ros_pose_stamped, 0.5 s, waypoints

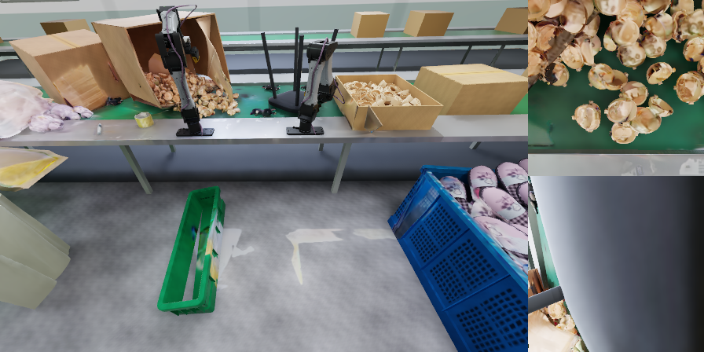R 313 -357 714, 71 50 -51, -45 -23 -86, 94. L 273 351 983, 45 1 -89, 2 -100 0, 94. Camera -1021 -105 1273, 75 2 -67, 1 -100 -2
right_pose: {position: {x: 0.3133, y: -0.3572, z: 0.7142}, orientation: {x: -0.756, y: 0.426, z: -0.214, w: 0.449}}
right_gripper: {position: 0.0938}
left_pose: {position: {x: 0.2730, y: 0.3510, z: 0.9827}, orientation: {x: -0.973, y: -0.009, z: -0.230, w: 0.004}}
left_gripper: {position: 0.0944}

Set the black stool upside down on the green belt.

right_pose: {position: {x: 0.2731, y: -0.3858, z: 0.7651}, orientation: {x: -0.767, y: 0.410, z: -0.219, w: 0.443}}
right_gripper: {position: 0.0942}
left_pose: {position: {x: 0.2730, y: 0.3510, z: 0.9828}, orientation: {x: -0.973, y: -0.009, z: -0.230, w: 0.004}}
